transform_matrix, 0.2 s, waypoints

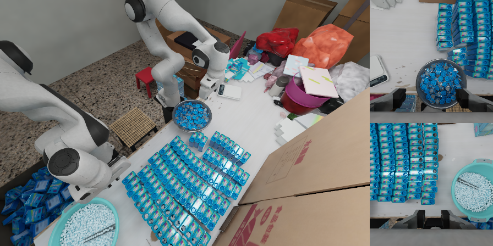R 330 -315 318, 0 1 -100, -2 -100 -1, 27. L 331 354 325, 0 -2 -100, 3 -100 2, 78. Camera 623 -193 957, -36 39 -85, 74 68 0
right matrix: 1.000 -0.019 0.003 0.330 -0.019 -1.000 0.007 -0.315 0.003 -0.007 -1.000 0.318; gripper: 0.027
left matrix: 1.000 0.026 -0.001 0.331 0.026 -0.999 -0.021 0.354 -0.001 0.021 -1.000 0.325; gripper: 0.078

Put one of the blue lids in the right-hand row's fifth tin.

right matrix: 1.000 -0.012 0.003 0.330 -0.012 -1.000 0.007 -0.281 0.003 -0.007 -1.000 0.307; gripper: 0.038
left matrix: 1.000 0.024 -0.006 0.338 0.024 -1.000 -0.020 0.385 -0.006 0.019 -1.000 0.329
